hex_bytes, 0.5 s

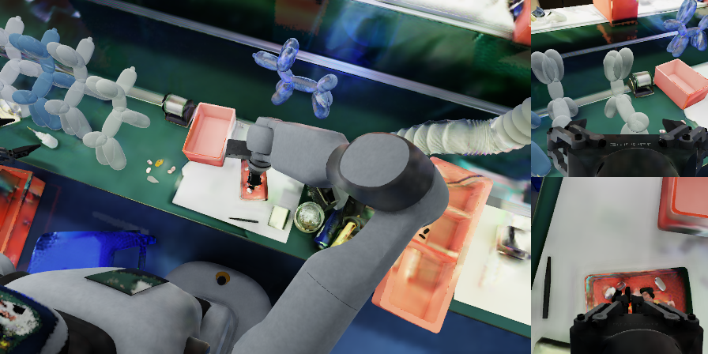R -44 934 317, -17 99 2, 9 0 100, 6. L -576 691 359, 52 60 61, 76 2 -65, 102. Camera 966, 0 94 33, 100 0 0

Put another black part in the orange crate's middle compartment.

6B378D4FC75B808BA2FB9800800800800800800000
